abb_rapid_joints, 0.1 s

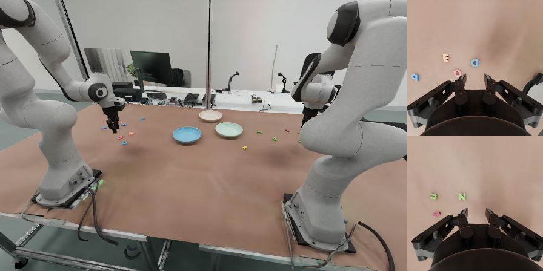R joints -5 13 -7 -135 3 148 43, 502 -638 116, 0 0 -100, -98 22 0, 47. L joints 1 -13 -6 -169 -3 155 26, 330 505 118, -1 0 -100, -95 -31 1, 46. Camera -470 -168 625, 84 13 -53, 16 -99 0
T_ROB_R: MoveAbsJ [-5.3,13.5,-6.8,-134.6,3.0,147.9,43.0], vmax, fine, tool0;
T_ROB_R: g_MoveTo 47.0;
T_ROB_L: MoveAbsJ [1.4,-13.2,-5.6,-168.5,-3.2,155.1,25.7], vmax, fine, tool0;
T_ROB_L: g_MoveTo 46.0;

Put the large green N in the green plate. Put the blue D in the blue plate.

T_ROB_R: MoveAbsJ [-6.1,19.8,-6.6,-129.7,4.4,149.2,42.7], vmax, fine, tool0;
T_ROB_L: MoveAbsJ [2.1,-6.8,-6.3,-168.4,-2.9,161.5,22.8], vmax, fine, tool0;
